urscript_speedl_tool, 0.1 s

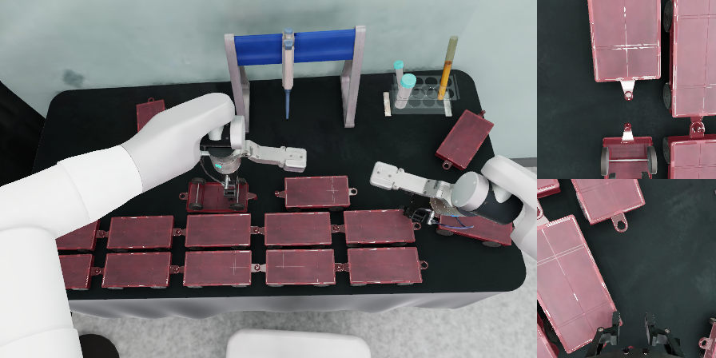R 252 807 289, -18 92 33, 38 -25 89, 30. L -139 814 335, -5 100 0, -2 0 -100, 31. Camera 886, -6 92 40, 100 7 0

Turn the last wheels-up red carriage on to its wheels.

speedl(in_tool([0.141, -0.039, 0.041, 0.02, 0.16, 0.28]), a=5) # right
rq_move(139) # right
speedl(in_tool([-0.105, 0.000, -0.004, 0.01, 0.35, -0.01]), a=5) # left
rq_move(141) # left
